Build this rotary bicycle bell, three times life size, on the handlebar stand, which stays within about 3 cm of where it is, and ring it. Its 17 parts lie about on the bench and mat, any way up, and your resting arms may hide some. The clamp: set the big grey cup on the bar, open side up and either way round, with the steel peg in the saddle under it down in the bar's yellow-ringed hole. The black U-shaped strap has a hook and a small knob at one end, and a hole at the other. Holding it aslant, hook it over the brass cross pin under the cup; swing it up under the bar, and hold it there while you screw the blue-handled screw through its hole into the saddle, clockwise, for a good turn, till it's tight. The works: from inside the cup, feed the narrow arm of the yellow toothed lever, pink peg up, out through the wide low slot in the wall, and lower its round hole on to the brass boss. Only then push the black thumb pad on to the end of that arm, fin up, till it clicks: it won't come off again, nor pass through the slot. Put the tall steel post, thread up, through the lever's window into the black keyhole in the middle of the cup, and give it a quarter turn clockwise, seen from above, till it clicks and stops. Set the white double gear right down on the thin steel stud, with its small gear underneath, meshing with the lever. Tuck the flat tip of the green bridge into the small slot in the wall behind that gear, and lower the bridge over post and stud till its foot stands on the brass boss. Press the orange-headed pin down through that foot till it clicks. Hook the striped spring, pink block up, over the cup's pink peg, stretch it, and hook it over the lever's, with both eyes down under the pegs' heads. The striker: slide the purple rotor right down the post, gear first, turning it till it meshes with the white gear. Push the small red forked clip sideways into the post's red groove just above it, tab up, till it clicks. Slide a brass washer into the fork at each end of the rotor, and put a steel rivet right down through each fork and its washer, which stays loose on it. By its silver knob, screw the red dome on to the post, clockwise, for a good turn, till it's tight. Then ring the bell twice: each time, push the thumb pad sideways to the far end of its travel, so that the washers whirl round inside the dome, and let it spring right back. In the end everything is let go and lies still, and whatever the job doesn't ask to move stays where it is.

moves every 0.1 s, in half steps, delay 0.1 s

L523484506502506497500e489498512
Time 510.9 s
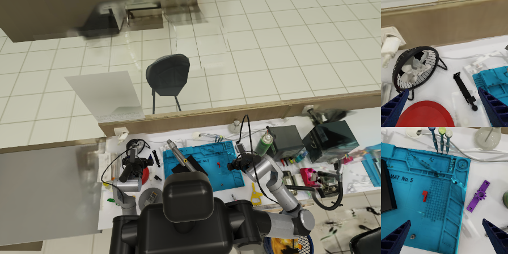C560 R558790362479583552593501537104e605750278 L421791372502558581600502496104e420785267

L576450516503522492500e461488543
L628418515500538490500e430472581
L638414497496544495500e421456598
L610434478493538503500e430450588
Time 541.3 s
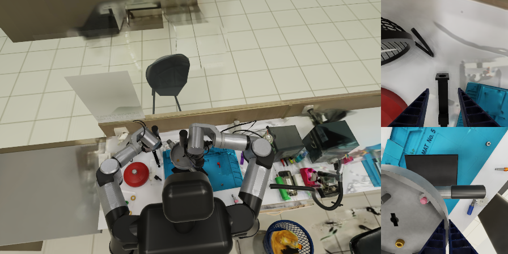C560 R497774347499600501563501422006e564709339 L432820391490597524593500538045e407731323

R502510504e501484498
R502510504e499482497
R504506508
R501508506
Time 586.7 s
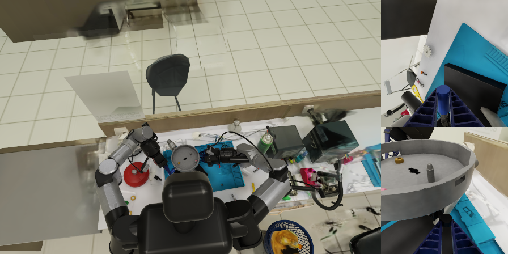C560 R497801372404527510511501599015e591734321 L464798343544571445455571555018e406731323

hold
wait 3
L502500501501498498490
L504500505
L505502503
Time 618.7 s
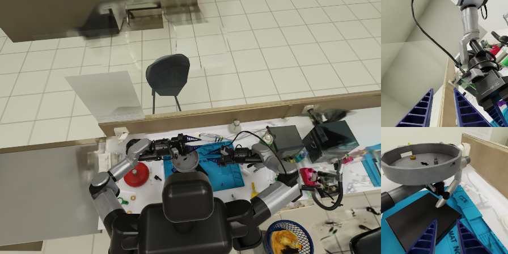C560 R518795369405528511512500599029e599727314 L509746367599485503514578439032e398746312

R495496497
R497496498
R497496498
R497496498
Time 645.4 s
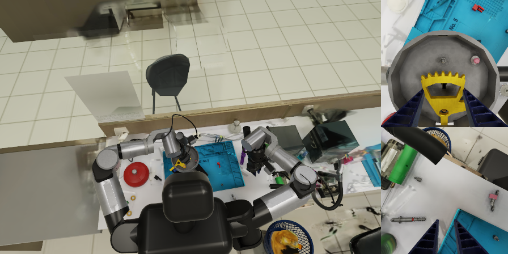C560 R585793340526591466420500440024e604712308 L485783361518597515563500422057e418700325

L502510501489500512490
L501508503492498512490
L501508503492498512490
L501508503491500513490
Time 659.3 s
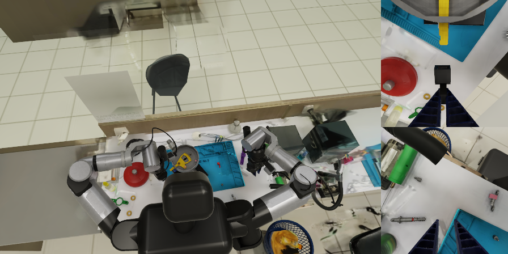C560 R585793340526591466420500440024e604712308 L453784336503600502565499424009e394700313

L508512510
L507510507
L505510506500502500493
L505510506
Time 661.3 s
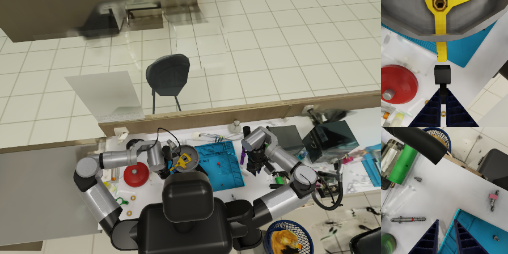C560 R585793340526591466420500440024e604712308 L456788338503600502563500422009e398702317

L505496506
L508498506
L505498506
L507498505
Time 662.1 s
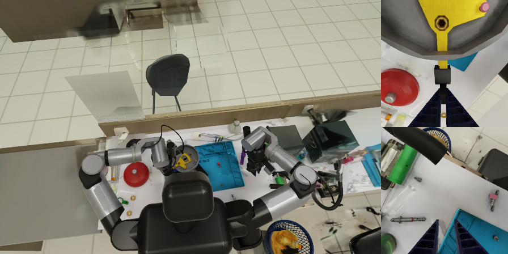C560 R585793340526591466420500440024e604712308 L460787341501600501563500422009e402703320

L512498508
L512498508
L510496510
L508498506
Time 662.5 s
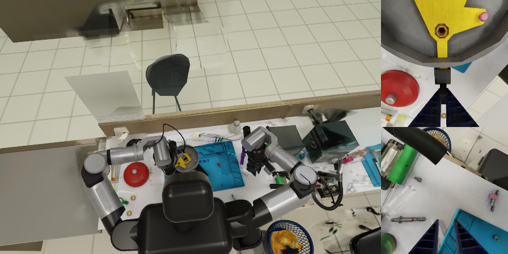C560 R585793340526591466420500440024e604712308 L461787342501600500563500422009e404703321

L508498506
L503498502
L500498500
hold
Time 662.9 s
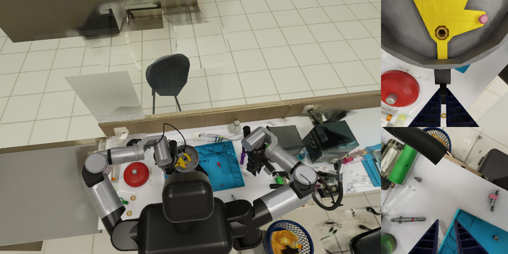C560 R585793340526591466420500440024e604712308 L461787342501600501563500422009e404703321

hold
hold
hold
R500500500500500500506 L503498499501500498514
R500500500500500500506 L502498501500500500514
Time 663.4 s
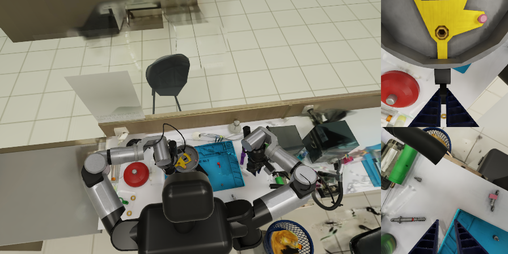C560 R585793340526591466420500440026e604712308 L461787342502600501563500422010e404703321

L500500500500500500511
hold
hold
hold
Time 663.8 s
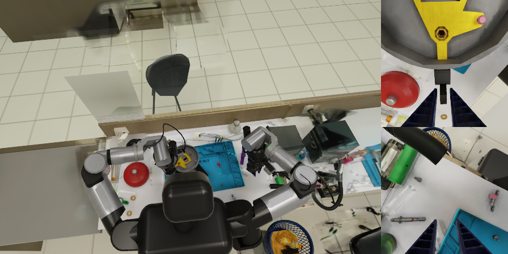C560 R585793340526591466420500440029e604712308 L461787342502600501563500422021e403702320

hold
L500492500
L500486500
L500482500
L500484500
L500486500
Re495484504 L500486500
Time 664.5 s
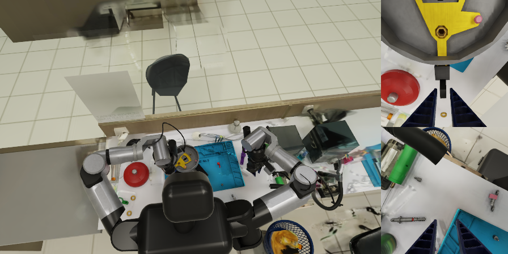C560 R585793340525591466420500440029e604711309 L461784342502600501563500422021e403701320

Re495482504 L499488502
L499488502
L500490500
L502490501
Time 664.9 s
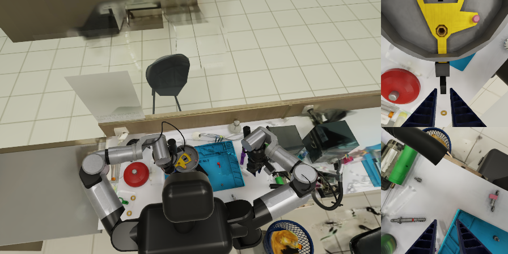C560 R585793340526591466420500440029e603710309 L461782342502600501563500422021e403700320

L500490500
L499490502
L499490502
Re495488504 L502490501
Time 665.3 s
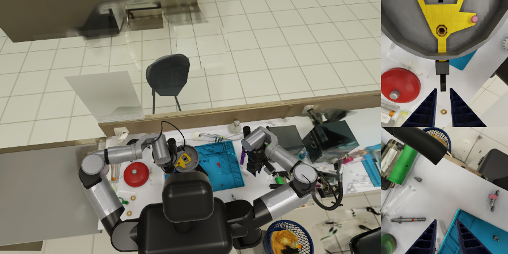C560 R585793340525591466420500440029e603709309 L461781342502600501563500422021e403700319

Re495486504 L502490501
L500490500
L500490500
L499490502
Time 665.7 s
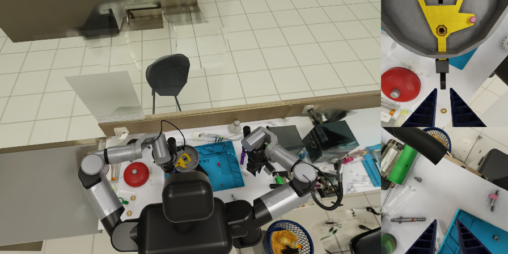C560 R585793340526591466420500440029e603708309 L461779342502600501563500422021e403699319

L499492502
L500496500
L502498501
L502498501
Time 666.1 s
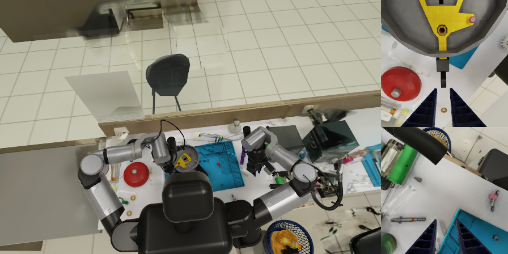C560 R585793340526591466420500440029e603708309 L461779342502600501563500422021e402699319

L501498498498498499500e496502499
L500498490497490493500e482514495
L495498482493478485500e461528486
L489498478491468482500e445540477
L480496476487458479500e436548466
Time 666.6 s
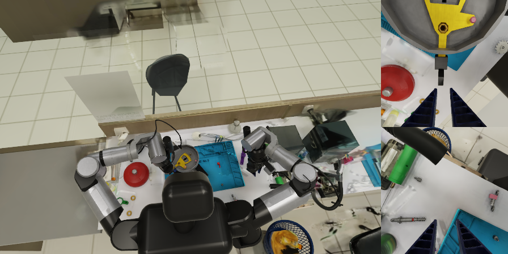C560 R585793340526591466420500440029e603708309 L460778339513599498576489436021e394705314

L468494476487452479500e430550454
L455492477488446482500e427548440
L445492474489442485500e429542430
L435494475490442490500e435532422
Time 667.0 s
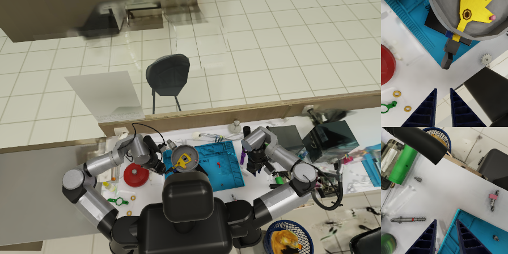C560 R585793340526591466420500440029e603708309 L450776335525597499593475473021e381713303

L428496475491444496500e445520421
L428496475493448500500e455510423
L432498473493454503500e465500430
L443498473494464505500e475494444
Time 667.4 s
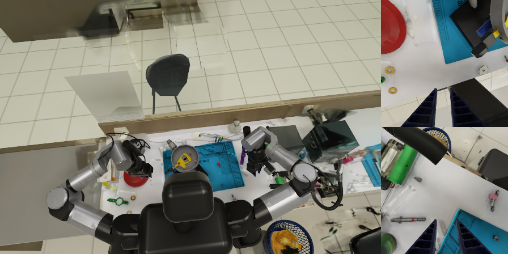C560 R585793340526591466420500440029e603708309 L435775330524597503596475509021e372715289

L457498478495474507500e485492461
L476498486498486503500e491496477
L490500493e497498491
hold
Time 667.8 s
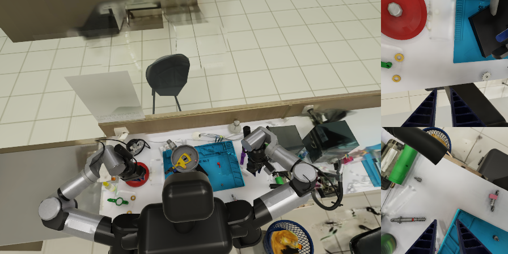C560 R585793340526591466420500440029e603708309 L431775328522597504596478519021e370714283

hold
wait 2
L497506501499496502500e500504500
L491518503498488503500e498514499
L479536505497480505500e497526493
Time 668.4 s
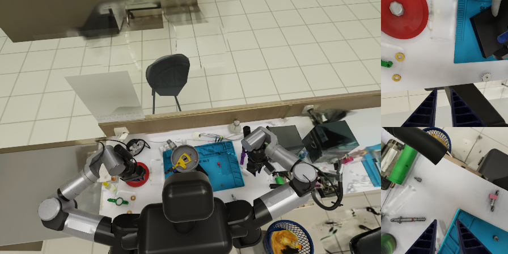C560 R585793340526591466420500440029e603708309 L430777329521598505595479523021e369716283

L469552506495470507500e495536487
L459566503495460507500e495546479
L451576498494452508500e494552469
L442584489493446510500e494556462
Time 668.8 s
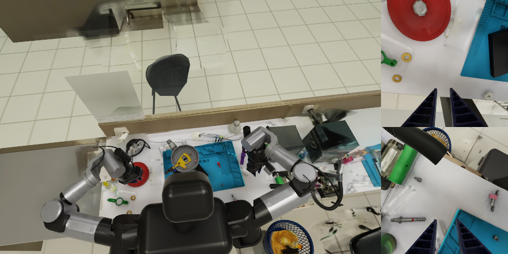C560 R585793340526591466420500440029e603708309 L421789330513599507586485549021e368724279

L435586482495442511500e497556454
L429586473494438513500e498554446
L426582464495438514500e502548441
L421576456497440515500e504542435
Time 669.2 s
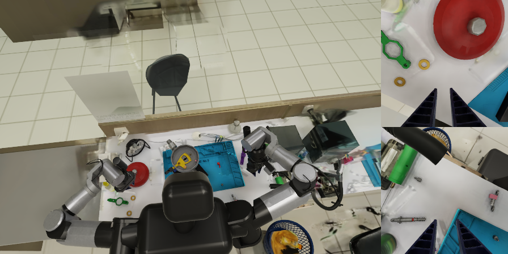C560 R585793340526591466420500440029e603708309 L404809325498600507552495585021e368735267

L424566448497444515500e505534436
L430554447497450515500e506526441
L440542449498458513500e508518450
L453530458499470512500e505512460
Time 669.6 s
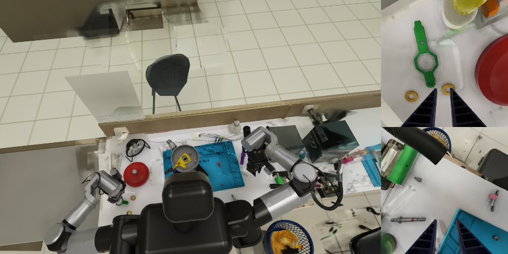C560 R585793340526591466420500440029e603708309 L391818316487599504523499597021e369740258

L474516475500482507500e504506476
L491506492499492502500e503504492
hold
hold
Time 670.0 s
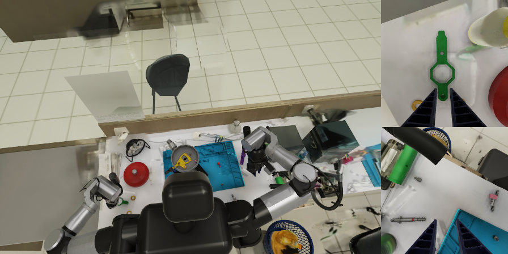C560 R585793340526591466420500440029e603708309 L388820313484599502516500599021e370741254

hold
hold
R502504501499498497500e499502502
R512512503499492494500e497506505
R525524503500482490500e498510506
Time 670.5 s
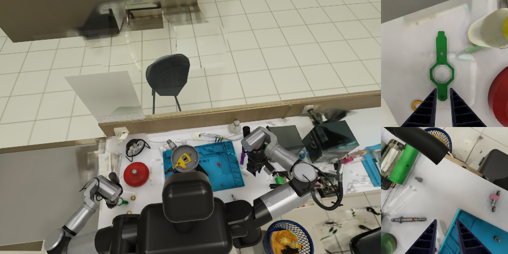C560 R586794341528590467421502438029e603709310 L388820313484599502516500599021e370741254

R538536504500474486500e497514508
R543544505497464483500e495518511
R546548510495458479500e491522516
R546550514496450478500e491524516
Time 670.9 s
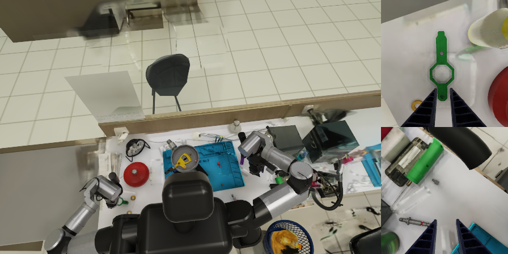C560 R596802343547585476440511421029e602712312 L388820313484599502515500599021e370741254

R542550519496444478500e491526516
R536548522493440478500e490526515
R526546525490436479500e489528517
R513544531489436480500e490528515
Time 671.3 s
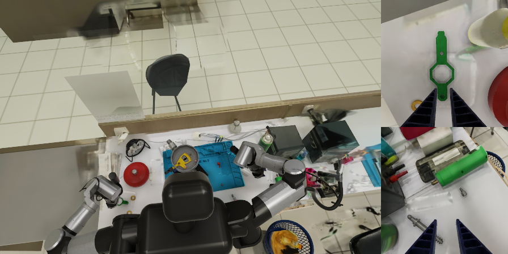C560 R604811350566575499482514403029e600717315 L388820313484599502515500599021e370741254

R500544529490436483500e488528514
R487542525490436486500e490526510
R478538521490440486500e490524510
R470534519489446488500e489524509
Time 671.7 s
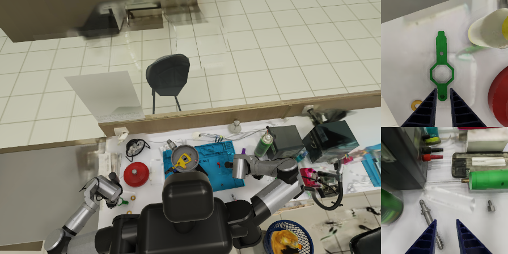C560 R602818357569568527529508405029e598722317 L388820313484599502515500599021e370741254

R468530515490452490500e490520508
R469526510493460493500e494516505
R473520504495472497500e495512504
R483512500497484498500e497506501
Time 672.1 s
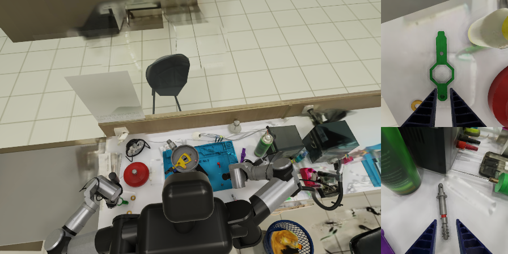C560 R596823361562566543556501417029e596725319 L388820313484599502515500599021e370741254

R494506498498494499500e499502502
R498504496
hold
hold
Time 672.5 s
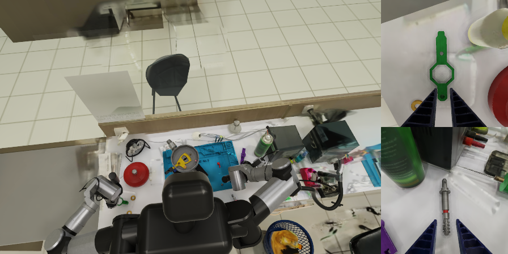C560 R595824360562566544558500418029e595727319 L388820313484599502515500599021e370741254

hold
R502508504505498493500
R507514507509498487500
R515518503511500483500
R513512502508500488500e496542492
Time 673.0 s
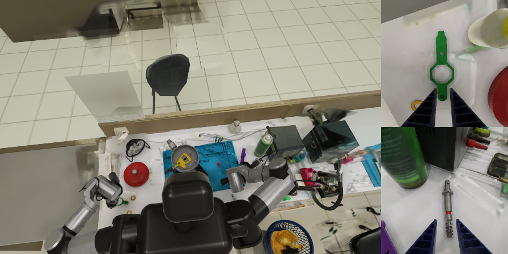C560 R596826362565558548559501419029e593731320 L388820313484599502515500599021e370741254

R512512501505500489500e499538487
R512510503507500490500
R509512504507500490500
R511510502507500490500
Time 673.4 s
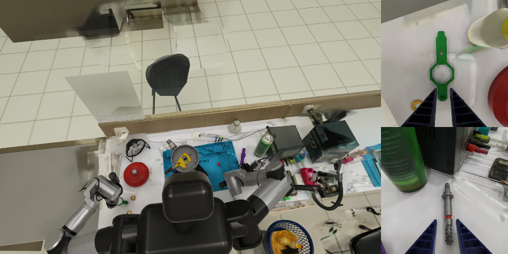C560 R598828363569551552559501420029e591738320 L388820313484599502515500599021e370741254

R509510501506500492500
R512508501503500492500
R509506501502500494500e501520488
R507504500e505516486
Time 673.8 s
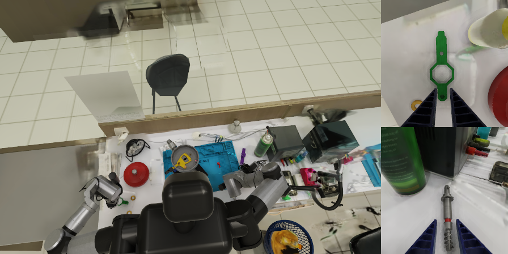C560 R599829364571546553560500420029e590742320 L388820313484599502515500599021e370741254

R507506500
R507504505
R507504505
R508504503501500498500
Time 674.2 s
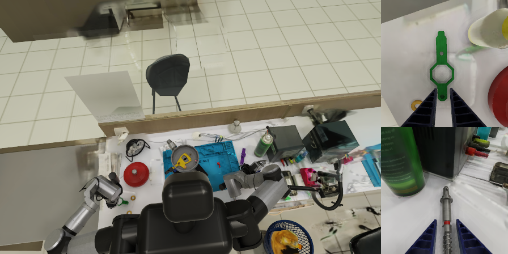C560 R600830364571546553560500420029e590743318 L388820313484599502515500599021e370741254

R508504503
R506504502
R506504502
R508504503501500498500
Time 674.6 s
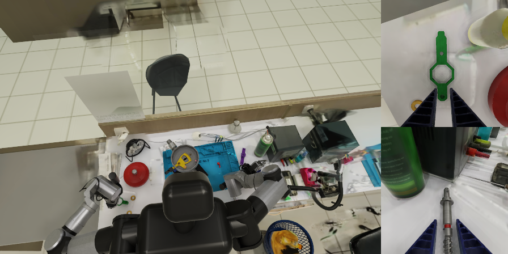C560 R601831365571546553560500420029e590743318 L388820313484599502515500599021e370741254

R508506503
R506506502
R506504502
R506502499e503508492
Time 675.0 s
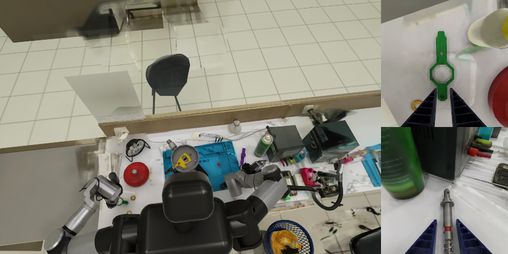C560 R602832366571545554560501420029e590744318 L388820313484599502515500599021e370741254

Re503510492
hold
hold
R503498499501500498470
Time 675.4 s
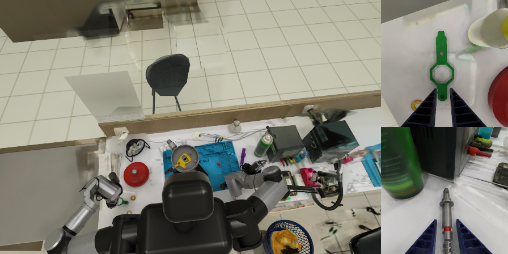C560 R602832366571545554560501420030e590745317 L388820313484599502515500599021e370741254

R503498499501500498470
R501500498501500498484
R500502500500500500488
R500502500500502500488
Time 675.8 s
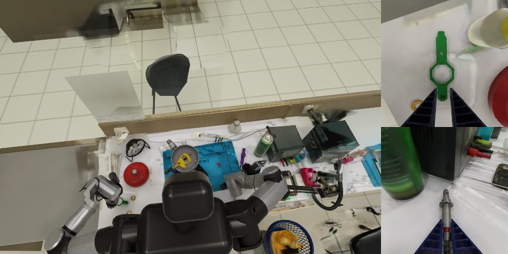C560 R602832366572544554560501420013e590745317 L388820313484599502515500599021e370741254

R501502498500502500488
hold
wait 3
R498482499e507486500
R496446499497500501490e523462499
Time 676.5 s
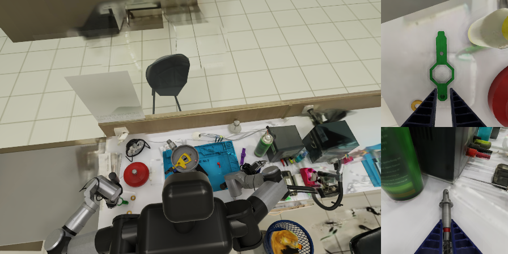C560 R602831365572545553559500419013e591744317 L388820313484599502515500599021e370741254

R495430504e526452498
R493460507e513472499
R493490503
R499496502
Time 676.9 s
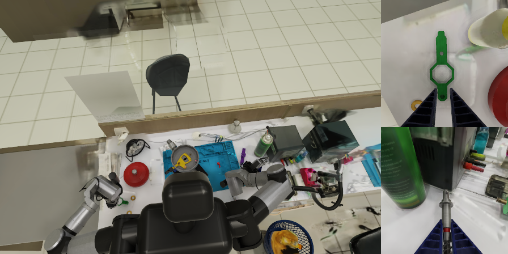C560 R602823365572545553559500419013e594739317 L388820313484599502515500599021e370741254

R499496502
R499496502
R501496503
R501496503
R501496503
R501496503
R501496503
R499498504
hold
R494492501499500502490e503492499
R482476502494502508490e507474505
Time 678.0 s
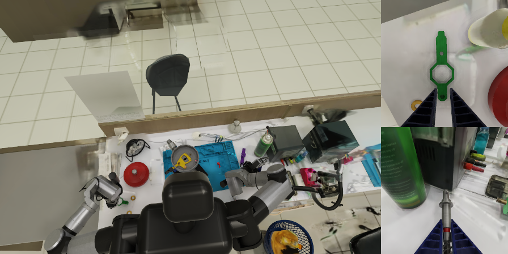C560 R601822365572546553559499419013e594737317 L388820313484599502515500599021e370741254

R462454503490504515490e509452508
R442432504486502520490e509436511
R429418495484496520490e512428508
R424412487482490519490e512428501
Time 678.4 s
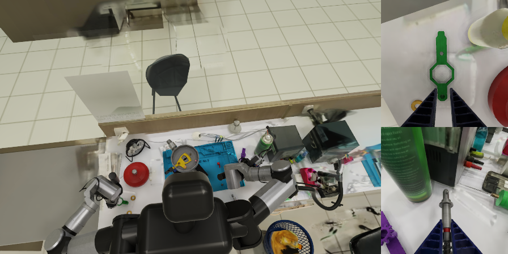C560 R592810363567559545558497418013e596727318 L388820313484599502515500599021e370741254

R429420480483488518490e511434495
R443432480488488514490e507448493
R466456486493490507490e505468493
R486482495e502486497
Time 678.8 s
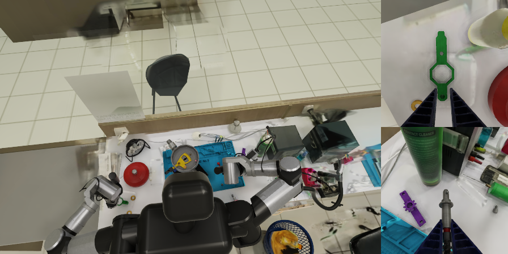C560 R580797359557570543565495424013e598716318 L388820313484599502515500599021e370741254

R497496501
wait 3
Re499500502
R499502502496502499490e495500507
R494502505491504499490e489498512
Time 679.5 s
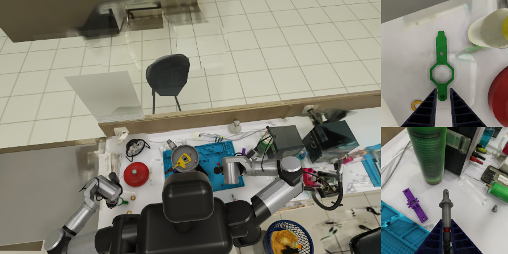C560 R580797359557571541564492424013e597715319 L388820313484599502515500599021e370741254

R489500512486504500490e482496519
R483496515482504502490e480494523
R472492517479506505490e474492528
R460488516477506509490e466488532
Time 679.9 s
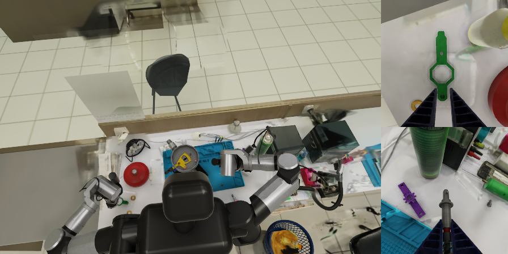C560 R575797360557578527562481424013e592714323 L388820313484599502515500599021e370741254

R445482516475506512490e462484534
R429476515474506516490e456482536
R413468513473504522490e453480533
R398460510472502527490e452476531
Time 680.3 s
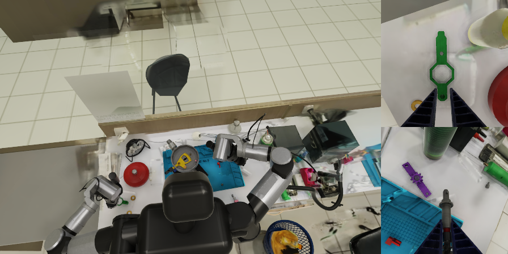C560 R560792361546588507563473427013e583710330 L388820313484599502515500599021e370741254

R386452507473500532490e449472528
R376442505475496536490e450468524
R372432502478494539490e452468521
R370426498480494540490e453468516
